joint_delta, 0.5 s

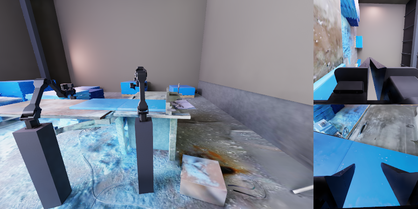R joints 4 94 80 -33 -2 -1, 454 -358 193, 68 10 -72, 12 -99 -2, 65. L joints 2 129 80 50 1 -90, 634 420 171, 100 2 3, -3 0 100, 0. Camera -842 -387 378, 95 -14 -28, -15 -99 0

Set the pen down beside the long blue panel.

R226633646402420448499
